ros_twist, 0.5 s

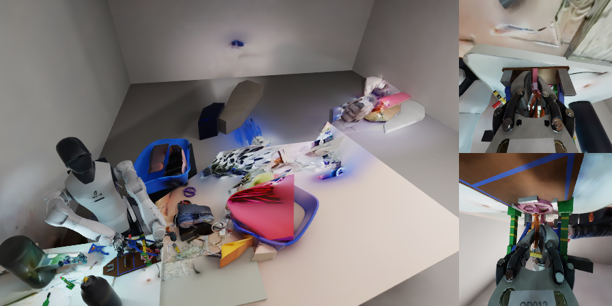R 490 138 127, 36 60 -71, -86 51 -1, 7. L 530 252 91, -3 -15 -99, 98 -20 0, 10. Camera 1532 217 1658, -66 42 -62, 53 85 0

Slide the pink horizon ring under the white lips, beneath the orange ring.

right_twist: {linear: {x: 0.000, y: 0.000, z: -0.008}, angular: {x: 0.00, y: 0.00, z: 0.00}}
right_gripper: {position: 0.000}
left_twist: {linear: {x: 0.002, y: 0.004, z: 0.002}, angular: {x: 0.01, y: -0.01, z: 0.00}}
left_gripper: {position: 0.000}
